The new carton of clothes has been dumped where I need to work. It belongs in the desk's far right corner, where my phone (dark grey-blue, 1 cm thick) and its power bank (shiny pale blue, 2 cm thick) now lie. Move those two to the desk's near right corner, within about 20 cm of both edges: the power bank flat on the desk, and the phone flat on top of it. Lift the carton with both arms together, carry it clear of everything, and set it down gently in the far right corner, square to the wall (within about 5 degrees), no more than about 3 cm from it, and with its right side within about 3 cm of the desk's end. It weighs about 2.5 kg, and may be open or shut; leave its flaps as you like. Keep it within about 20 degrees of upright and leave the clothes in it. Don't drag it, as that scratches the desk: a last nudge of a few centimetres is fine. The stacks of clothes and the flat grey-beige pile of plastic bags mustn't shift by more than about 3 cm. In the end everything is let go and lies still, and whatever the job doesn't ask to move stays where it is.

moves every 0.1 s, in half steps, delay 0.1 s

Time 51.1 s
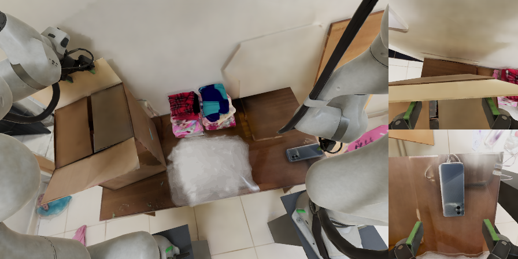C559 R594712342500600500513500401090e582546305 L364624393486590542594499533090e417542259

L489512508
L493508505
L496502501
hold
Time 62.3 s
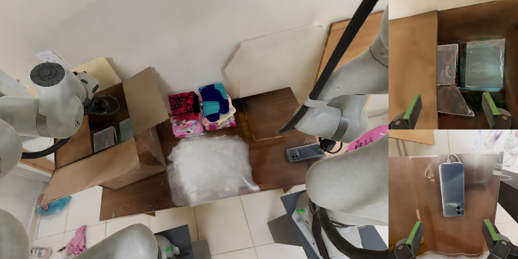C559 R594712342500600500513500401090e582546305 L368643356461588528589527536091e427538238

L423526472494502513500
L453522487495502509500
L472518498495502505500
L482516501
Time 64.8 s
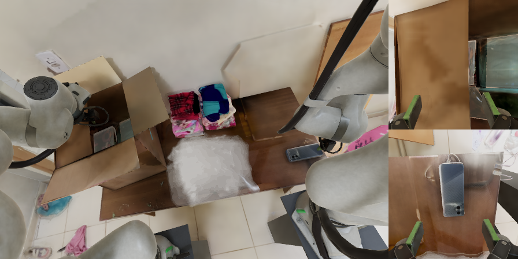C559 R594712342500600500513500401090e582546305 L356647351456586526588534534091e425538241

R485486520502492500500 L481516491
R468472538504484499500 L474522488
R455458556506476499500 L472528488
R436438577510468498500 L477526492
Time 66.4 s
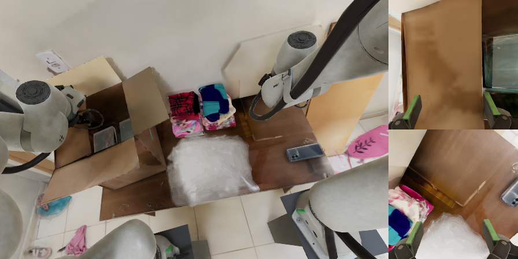C559 R551678381498598522573516433090e572539284 L351647349456586526588534534091e424538240

R365398522511464492500 L450426480
R363400511511466492500 L437416474
R360402505511468494500 L428414469
R357404494511470494500 L413420460502498488500
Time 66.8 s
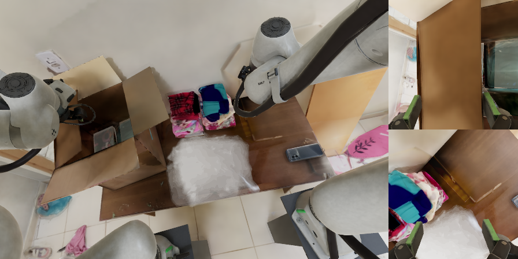C559 R532664385498596527584516449090e571538279 L348637349455585527587534535091e426538236

R356406488509470493500 L411430460508500473500
R355408482509472493500 L406442463514504462500
R353412480509470493500 L402450465517506458500
R352418477511470494500 L386468462517506458500
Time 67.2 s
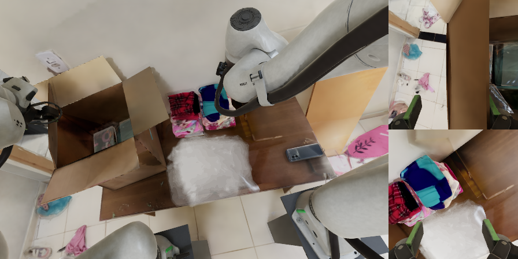C559 R512652384496595531591516463090e569538275 L333626342465589529589523539091e424538233

R348424475511470494500 L372482466517506458500
R346432474511470494500 L362514475512506472500
R340440475509470493500 L355538482506506485500
R334452477509470493500 L370578492503506494500
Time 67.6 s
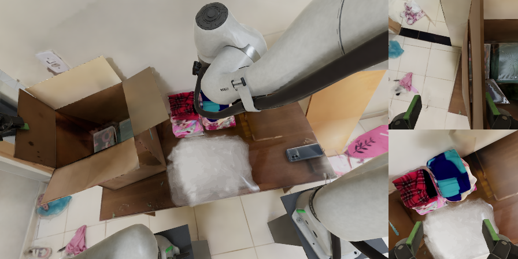C559 R492641381494593536596514478090e567538274 L315622331482591537592502539091e417539235

R327464480507470493500 L385608499
R323476481507470493500 L416624505
R319484482505470493500 L436628508
R315492482505470493500 L458604510
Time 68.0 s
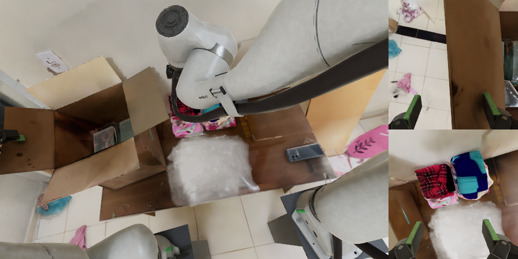C559 R471633377492591541599511493090e563539278 L301637328486592537593499538091e408541247

R313496479505470493500 L470578510
R311502477505470495500 L488530510503502505500
R312508475505470495500 L500492510505502505500
R312514473505470495500 L526456516509502505500
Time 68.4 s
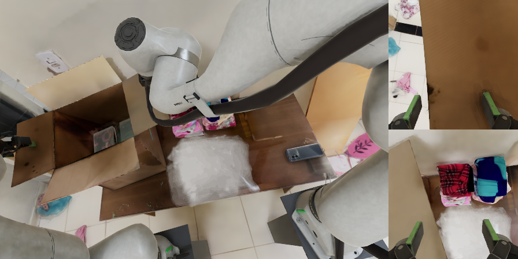C559 R448632374490589544599507509090e554543287 L299649329486593535593499537091e404543255

R312520471505470495500 L548432519511500506500
R316522472505472495500 L587426527513500506500
R324524471505474495500 L620430533513500506500
R344524474505476495500 L633452532514500504500
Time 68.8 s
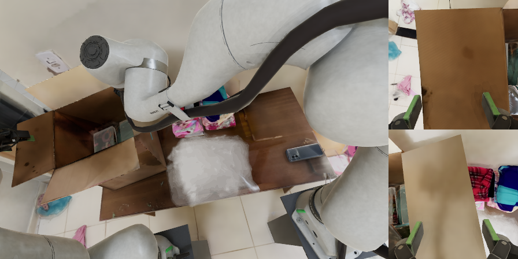C559 R426633371486587547597503523090e542549296 L304641333485591538593500537091e408542250

R362522477503478496500 L631470528512500504500
R392518481503482496500 L602486518510500503500
R413512485501486496500 L577494510508500503500
R439508487500488498500 L546498501506500503500
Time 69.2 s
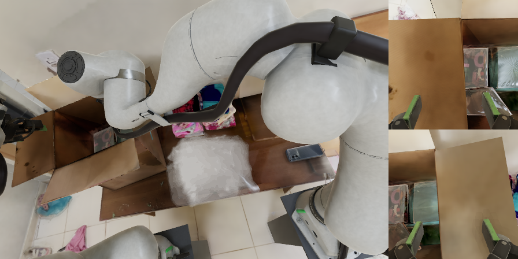C559 R410636369484586548595501531090e532557301 L321636339484590541593500537091e415539240

R456506485500490498500 L525500498
R468504485500492498500 L513500496
R474504484500494498500 L507498497
R476504482498494498500 L507498497
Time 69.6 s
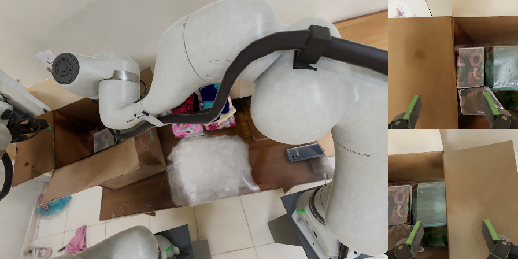C559 R406636369483586548595501532090e529560302 L324636339484589542593500537091e416538238

R476506482498494498500 L507498497
R478506485498494498500 L509498497
R483508489 L507498497
R490506497 L505498497
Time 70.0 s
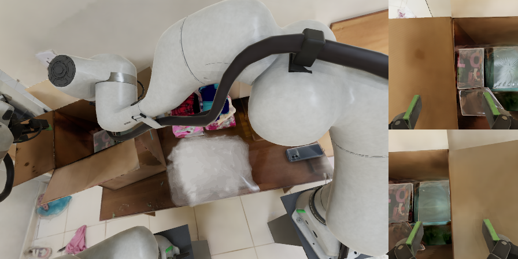C559 R404636367483586547594500534090e528561302 L325636339483589543593500537091e417538237

hold
hold
R504498501
R503498496
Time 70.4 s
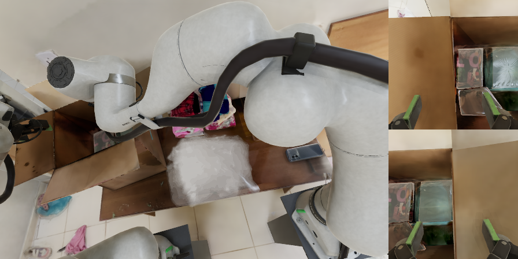C559 R403637367483586547594500535090e527562302 L326636339483588543593500537091e417538236

R503498496
R503498496
R503498496
R503498496
R503498496
R503498494
R503498496
R503498496
R503498496
R503498496
R505498497
R505498497
R504498499
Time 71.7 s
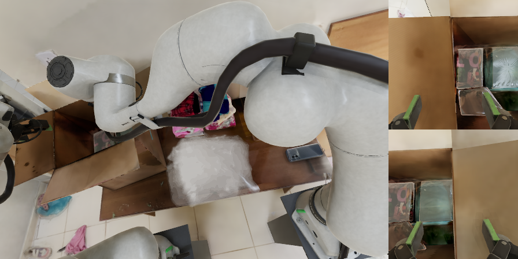C559 R403637367483587547594500535090e527562302 L326636339483588543593500537091e417538236

R504500499
hold
R504502499
R504502499
R504520499 L498518502
R504536499 L498534502
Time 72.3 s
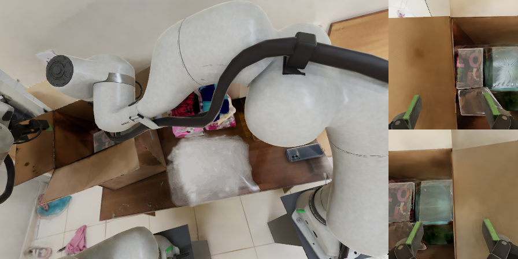C559 R403636367483587547594500535090e527561302 L326636339483588543593500537091e417538236

R502562500 L498562502
R497582504 L500584502
R493594507501502504488 L502596500502502498487
R488602510503502505488 L502600498502502500487
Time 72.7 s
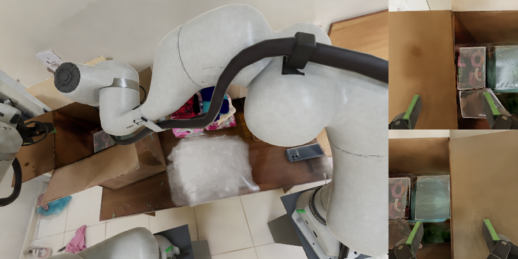C559 R405643366484588545593499535090e527562303 L325643339482589542593500538091e415539241

R484590510505502505484 L502584498502502500482
R480574511507500505495 L503568496502500500493
R478548509507500505495 L503542496502500500495
R480526511509500505500 L503522496
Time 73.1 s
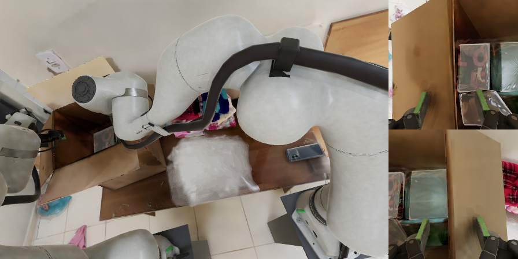C559 R406655366485589543594499535073e525564304 L325656339482589542593501537073e412540249

R480512511509502505500 L503508496
R480508511509502505500 L505500497
R482508511509500505460 L505500497504502499460
R482508511509500505460 L505500497504502499460
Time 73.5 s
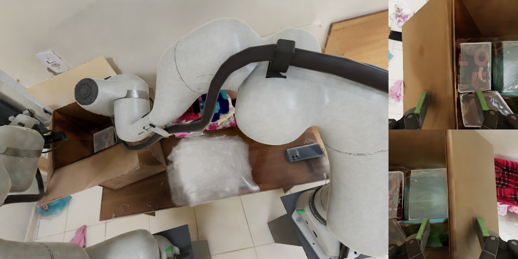C559 R405657366484589544594499535072e524565305 L325657339482589542593501538072e412541250

R482510509508500503460 L505500497502502500460
R487510506504500503460 L504500499502500500460
R489506504502500502462 L506500499500500500460
R491498505502500500470 L506500499500500500468
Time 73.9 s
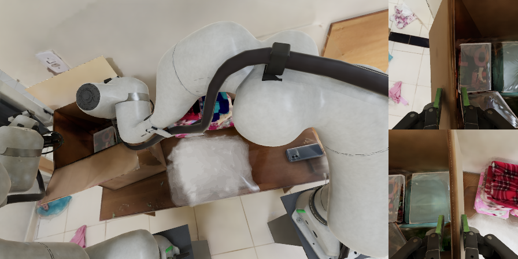C559 R404658366483587546594500535022e523566305 L325657339482588543593500537025e412541250

R493494505502500500486 L499500494500500500482
R493494505502500500486 L495500491500498500487
R493494505502500500486 L495500491500498500488
R493494505 L495500491500498500488
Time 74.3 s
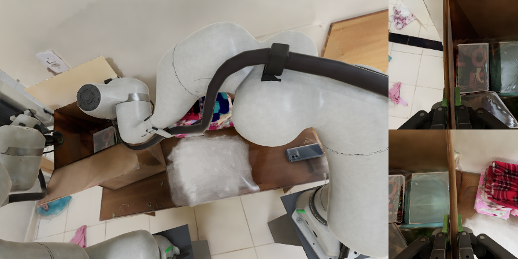C559 R404659366483587546594500535014e523566305 L326657340483588543593500536012e412541250

R493494505 L495500491
R493494505 L495500491
R493494505 L495500491
R493494505 L495500491
R493494503 L495500491
R493494503 L495500491
R496494501 L495500491
R498494500 L497500491
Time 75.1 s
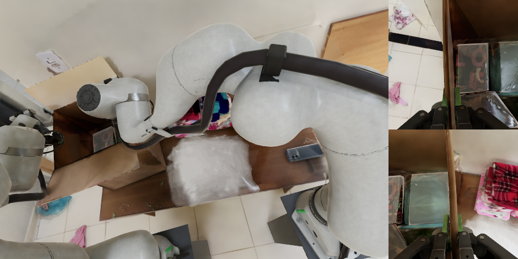C559 R403659367483587547594500535014e523567305 L326657340483588543593500537012e412541250

R498494498 L497500493
R500494498 L499500494
R500494498 L499500494
R500494498 L499500494
R500480498 L499482496
R500468500 L500466500
R500432500 L500430500
R500398500 L500396500
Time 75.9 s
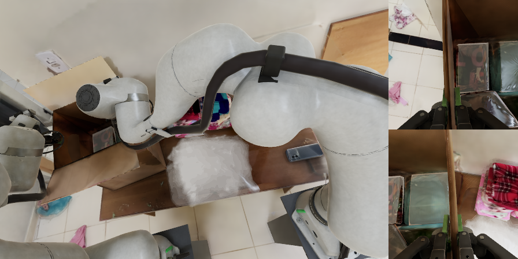C559 R403658367483587547594500535014e523567305 L325657339482589542593501537012e412541250

R502352502 L502348502
R505312505 L505304509508502499490
R509286505 L508274513510504500490
R514274504 L512262514510504502490
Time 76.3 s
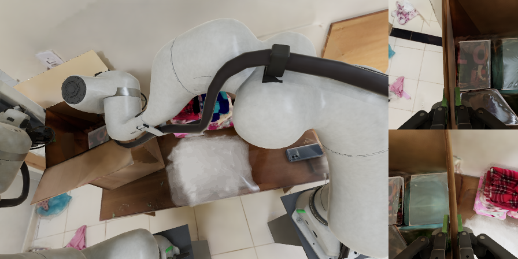C559 R401647367484587547594498535015e523565303 L324647338483590539592501538012e414539243

R516278502 L512262512508502503490
R514288500 L513270508506500503490
R516296498 L515276508503500505490
R518302499 L517280507
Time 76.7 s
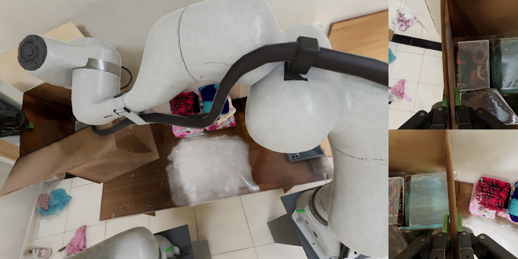C559 R402619368485586549594497534015e526560300 L325621339485589542593498537012e419538232

R548318505497498506490 L546294515503500507490
R577332510497498506490 L574306521501500506490
R619372516497500506490 L617346530501500506490
R655404520 L650380537501502504490
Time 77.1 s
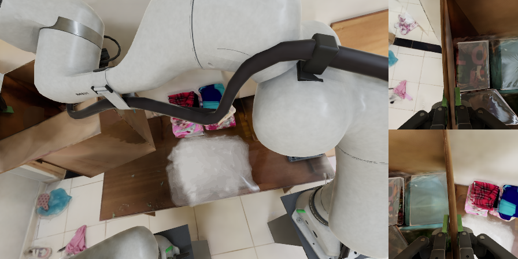C559 R407598369485586548594498533015e530557297 L330599341485589543593498536012e422538227

R679436519499502504490 L674414541
R692460515 L686436539501504504490
R697474510501502506490 L689448535503504507490
R695480506501502506490 L689452531503504507490
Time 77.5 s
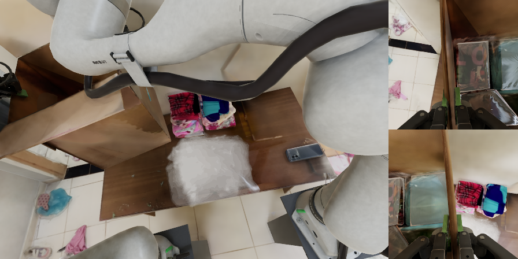C559 R429591375488587547595497531015e544547292 L351593348487590543594498534012e428539222

R694480503503502509490 L688450531505504509490
R689478505505502509490 L684446530505504509490
R687476506504502511490 L681442534507504509490
R685474506504502511490 L679442535507504509490
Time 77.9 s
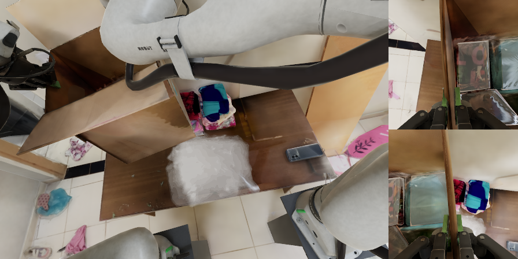C559 R455591379490588546596496528015e560540280 L377594354489590542595497531012e432540218

R683474508504502511490 L679440535507504509490
R681474507504502511490 L677442535507502509490
R679474509506502511490 L674442537509502509490
R677474509506502511490 L672440537509502509490
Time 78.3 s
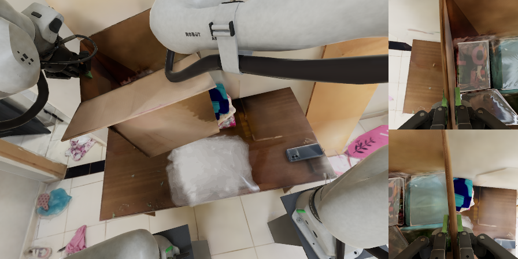C559 R481592384492588546596496526015e572538269 L402595360490590542596497529012e435540216

R675474509506502511490 L670438538509504509490
R672472510506502513490 L668436542509504509490
R674472512508504513490 L666436550509504509490
R674472514508504513490 L667436556509504509490
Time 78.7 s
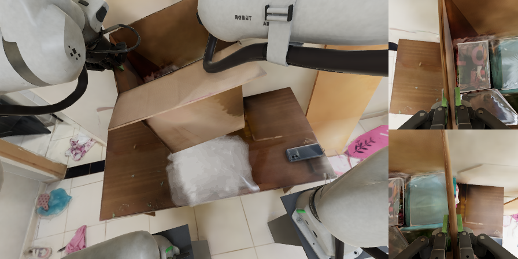C559 R507592387492589546597496525015e581539260 L427595364491590542596497527013e438540217

R674472516508506511490 L667438560507504509490
R674472516508506511490 L666438564507506509490
R671472518508506511490 L664440564507506509490
R669470518510506512490 L662438563507506509490
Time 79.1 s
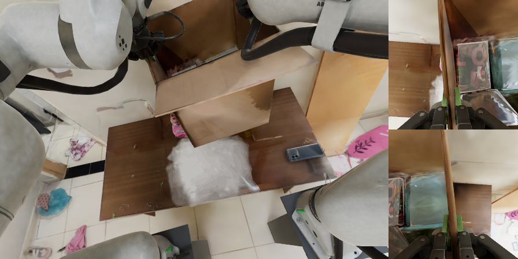C559 R532593391493589545597496522015e588541253 L452596370492590543597497524013e439540224

R669470518510504512490 L662438563507504507490
R667468519511504510490 L662438563507504507490
R667466519511504510490 L660438565507504507490
R665466521513506510490 L660438567507504505490
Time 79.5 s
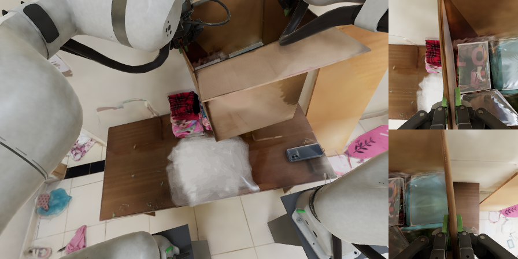C559 R558594395494589545598497520015e592542250 L477596376492590543598498522013e439539236

R665464521513506508490 L659438569507504505490
R662460525513504508490 L659438571508504503490
R660456528513504506490 L655438570508502503490
R655452532513504506490 L653438572508502501490
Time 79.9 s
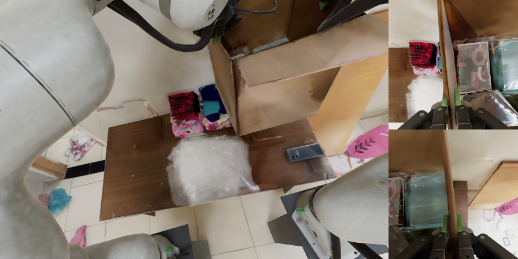C559 R583596398494589544599498517015e594543249 L502596382492590543598500518013e438542255

R634450535513502506490 L633438571506500499490
R616450536514502504490 L613442568506498499490
R580450534514500504490 L580442561506496499490
R552452530511500506490 L553442551508494499490
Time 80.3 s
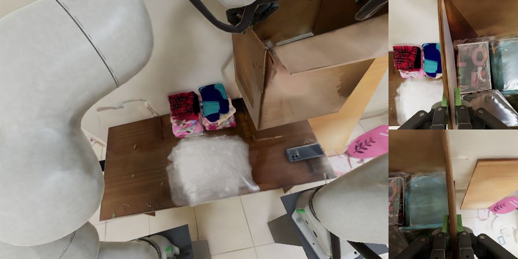C559 R606596400495589545599498514015e597543251 L524596387493590543599501514013e442550274

R520450527513498506490 L522438540508494499490
R499450522513496506490 L501434531510492500490
R485450518513496508490 L488432524510492502490
R481450515513496508490 L485432520512492502490
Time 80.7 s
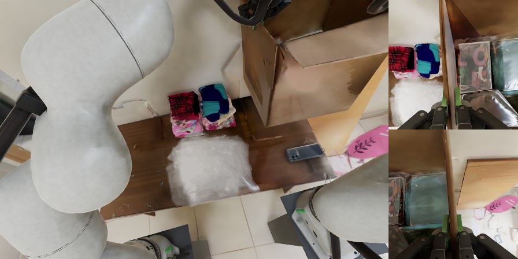C559 R612596401497589545599497512015e596542254 L531597390494591542599500514013e448556281

R482452513513496508490 L485434520512494502490
R484452514513496508490 L487434520512494502490
R486456512511496506490 L489440519510494500490
R491466507509498505490 L494454515508496499490
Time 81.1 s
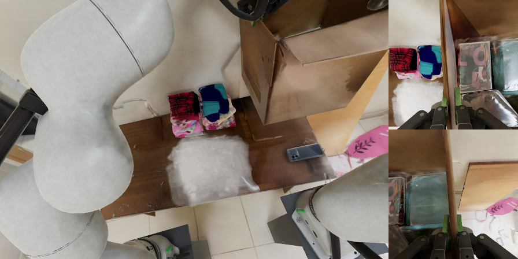C559 R611593403495588547599499514014e596542254 L529594391492590543599502515013e448556281

R496482501506498503490 L498472512505496497490
R501498496 L503490509
R503508492 L503502505
R503510492 L504506503
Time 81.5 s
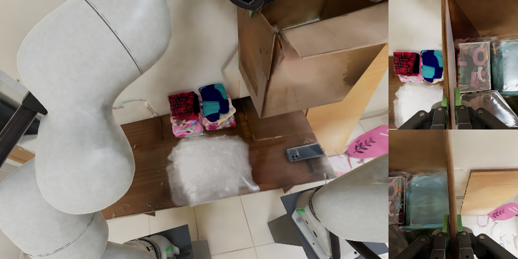C559 R610588404493586550599500514014e595542254 L528588393491588546599501517013e449556281

R501510494 L502504500
R499508494
R497506495
R496504497 L498496502
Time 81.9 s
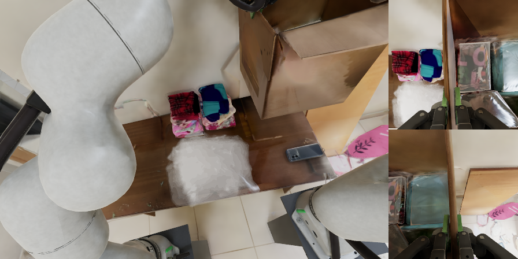C559 R611589404493587550599500514014e595542253 L529590393492589545599501517012e449557282

R496502497 L498496502
R496502497 L498496502
R496518499 L498512502
R494534499 L495528503
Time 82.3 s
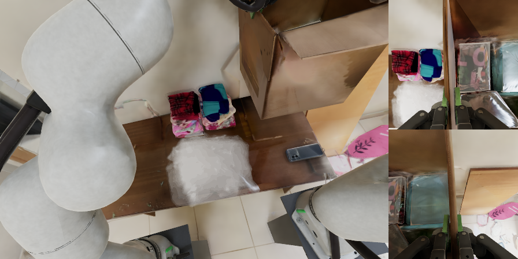C559 R611590404493587549599500514014e595542253 L529590393492589545598500517012e449557282

R492562501 L495556505
R491584503 L493580505
R491574503 L493574503
R489580504 L492580501
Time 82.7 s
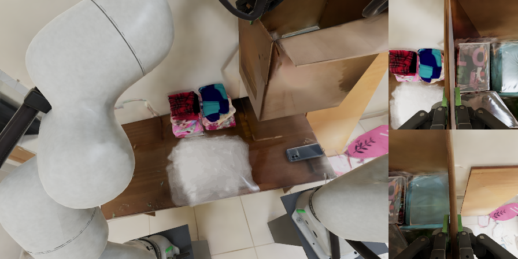C559 R611597404493586550599500514014e595542253 L529597394492589545598500517012e448557283

R487582506 L490584498
R486588510 L488590498
R484596512 L486596498
R482600513 L484598498
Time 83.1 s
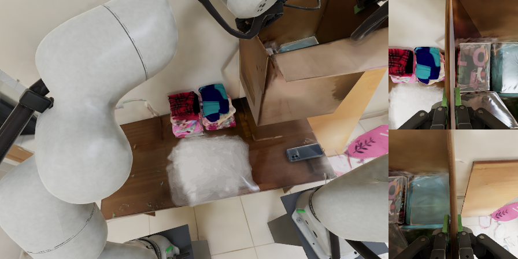C559 R611610404493586551599500513014e596542255 L529609395492589544599500517012e446557284

R479600515 L482598497
R479602515 L482596497
R481600515 L484596498
R484594514 L488592498
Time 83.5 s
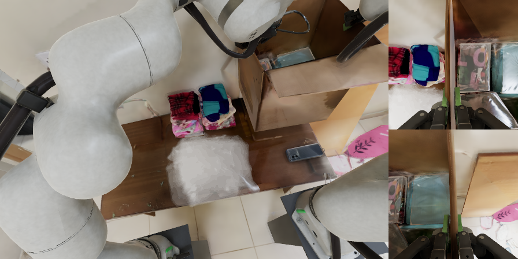C559 R609625405493586551599500514014e595541260 L527624396492589545598500517012e445558285

R488594512 L490592498
R490596513 L492594497
R492570511 L494570497
R493570509 L497572495
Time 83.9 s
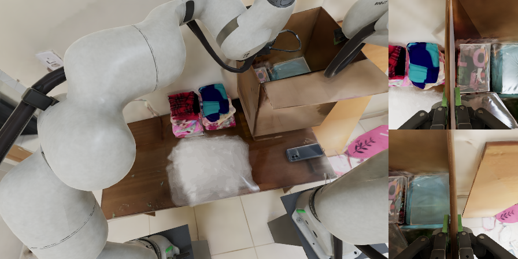C559 R608639406492586550599501514014e594540267 L526638397492589545598500517012e445559287

R495568507 L499568494
R497554508 L499552494
R497546508 L499546492
R497540508 L499540492
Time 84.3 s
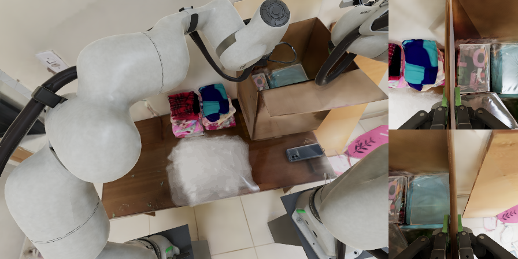C559 R608648406492586550599501514014e593540274 L526648397492589545599500517012e445562289

R495532507 L499532492
R495526507 L497528491
R495524507 L497524491
R497522508 L499524492
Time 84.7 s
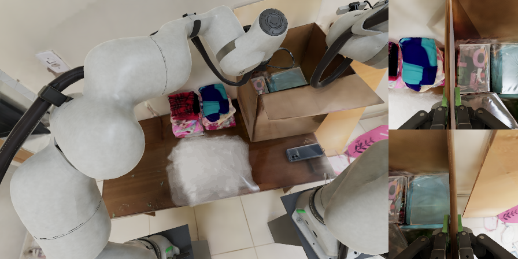C559 R608653406492586550599501514014e593540278 L526652397492589545599500517012e445563290

R497522508 L499524492
R497522508 L499524492
R497514508 L499518492
R497514508 L499518492
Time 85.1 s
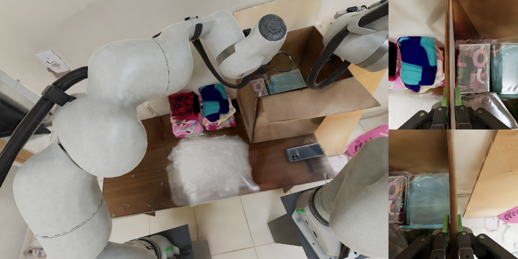C559 R608657406492586550599501514014e593540281 L526656397492589545599501517012e446564291

R497512508 L499516492
R497510508 L499516492
R497514508 L498522490
R495518505 L498526490
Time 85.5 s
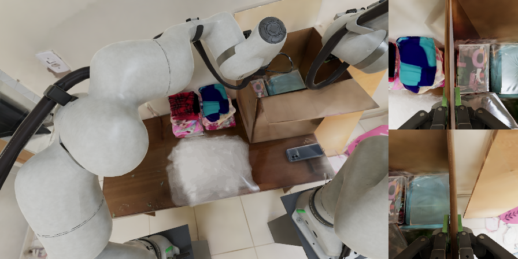C559 R608658406492586550599501513014e593541282 L526657397492588546599500517012e446564291

R495518503 L498526490
R494516501 L496526487
R492516497 L496524487
R500500500500500500490 L500500500500500500490
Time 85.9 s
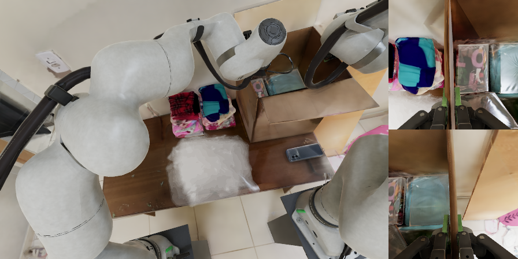C559 R608659407492585552599501514014e593541284 L526657398492588547599500517012e446564292

hold
hold
hold
L500504500
L500506500
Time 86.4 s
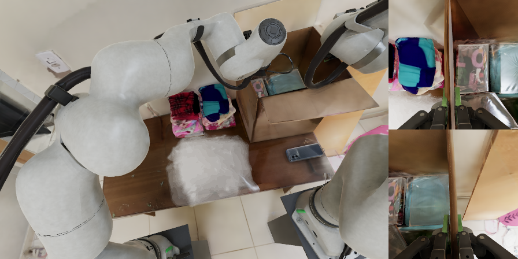C559 R608659407492585552599501514014e593541284 L526657398492588547599500517012e446564292

R500502500 L500508498
L500510498
L500510498
L500510498
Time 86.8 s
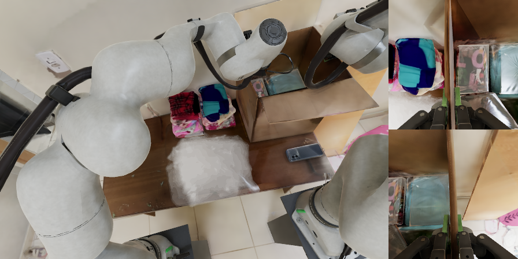C559 R608659407492585552599501513014e593541284 L526657398492588547599500517012e447564291

R500502500500500500532 L501510496498500500533
R500502500500500500532 L501510496498500500533
R500502500500500500532 L501510496498500500533
R497508495498500502520 L497516491498500500523
